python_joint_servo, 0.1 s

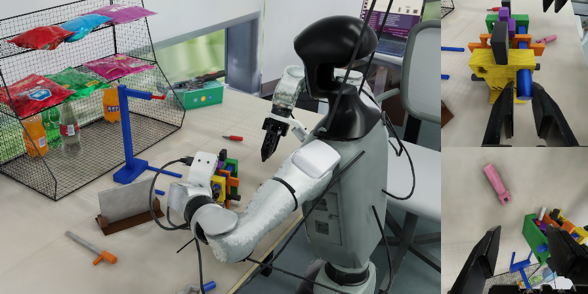R joints -54 -76 36 -9 -24 -70 52, 220 -127 98, 9 40 -91, -26 89 37, 54. L joints -32 73 -35 -15 -50 12 -44, 247 69 88, 16 -85 -50, -98 -20 2, 17. Camera -261 819 710, 48 -73 -49, -84 -55 0
right.servo_j([-0.940, -1.330, 0.636, -0.163, -0.420, -1.214, 0.903])
right.gripper.move(0.054)
left.servo_j([-0.555, 1.278, -0.616, -0.267, -0.874, 0.209, -0.775])
left.gripper.move(0.017)

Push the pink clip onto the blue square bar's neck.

right.servo_j([-0.854, -1.381, 0.534, -0.330, -0.562, -1.257, 0.869])
right.gripper.move(0.055)
left.gripper.move(0.000)
